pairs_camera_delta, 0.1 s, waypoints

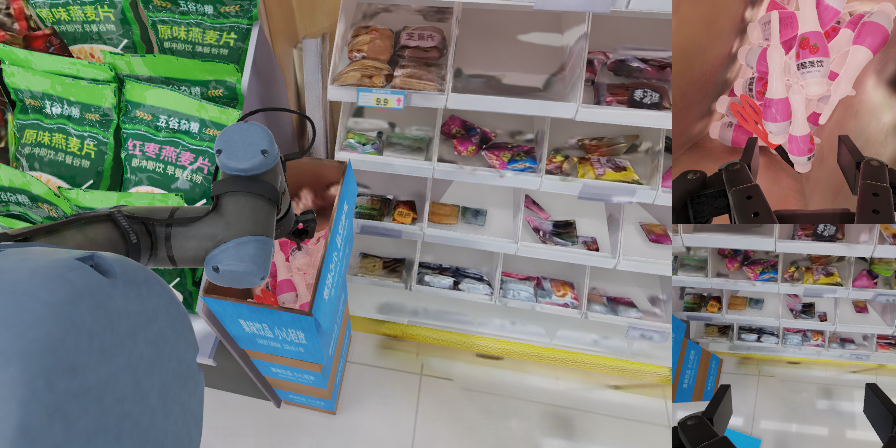R 391 -53 390, 9 5 99, 99 6 -10, 88. L -98 44 838, 4 44 90, 97 -24 8, 56. Camera 900, -6 -53 -84

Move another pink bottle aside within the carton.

L: position x=-16 y=-15 z=+76 rotation rx=+6.8 ry=-6.2 rz=+3.4 grip=-34
